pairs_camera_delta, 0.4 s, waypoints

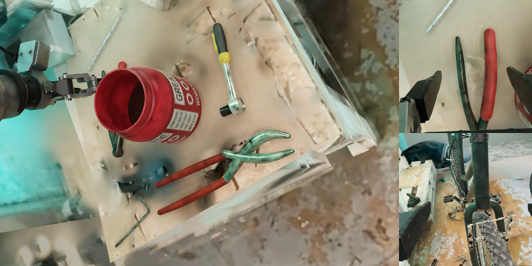R 501 54 252, -8 -90 42, 87 -27 -41, 100. L -185 -78 818, 48 -12 87, 86 -14 -50, 70. Camera 689, -47 -5 -88

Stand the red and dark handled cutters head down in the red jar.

L: position x=+1 y=-2 z=-1 rotation rx=+0.1 ry=+0.0 rz=+0.1 grip=-1
